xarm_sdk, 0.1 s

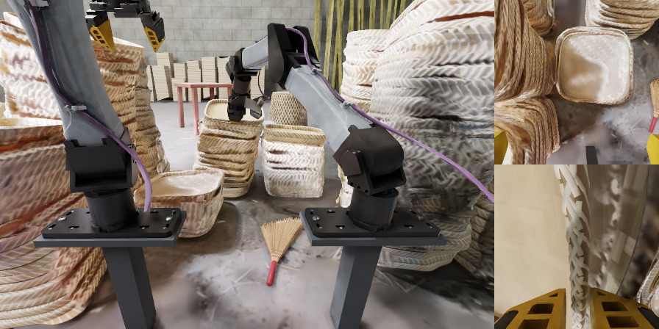R 575 39 329, 51 19 -84, -86 2 -52, 12. L 270 255 552, 46 1 -89, -1 -100 -1, 93. Camera -310 -2 485, 93 -1 -37, -1 -100 1
right.set_servo_cartesian([574.7, 38.6, 329.3, -148.3, 9.8, -85.2])
right.set_gripper_position(106)
left.set_servo_cartesian([270.1, 254.9, 552.2, -179.2, -27.1, -1.1])
left.set_gripper_position(849)

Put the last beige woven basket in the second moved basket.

right.set_servo_cartesian([568.2, 35.7, 368.2, -146.9, 10.4, -84.9])
right.set_gripper_position(0)
left.set_servo_cartesian([270.0, 254.8, 552.4, -179.2, -27.2, -1.1])
left.set_gripper_position(850)
